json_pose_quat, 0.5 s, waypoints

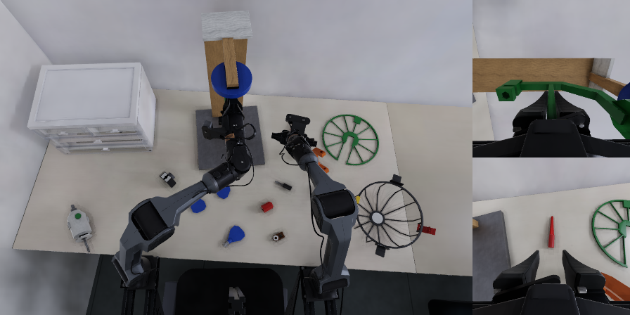R 503 -211 75, 57 -10 -82, -16 -99 0, 41. L 480 28 363, 99 16 1, -1 -1 100, 10. Camera -6 -3 1088, 37 0 -93, 6 -100 2
{"right": {"position": [0.503, -0.211, 0.075], "rotation": [0.026, 0.950, -0.077, 0.303], "gripper": 0.041}, "left": {"position": [0.480, 0.028, 0.363], "rotation": [0.460, 0.458, 0.534, 0.541], "gripper": 0.010}}

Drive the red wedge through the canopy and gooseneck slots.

{"right": {"position": [0.499, -0.210, 0.071], "rotation": [0.026, 0.952, -0.080, 0.295], "gripper": 0.042}, "left": {"position": [0.480, 0.027, 0.363], "gripper": 0.000}}
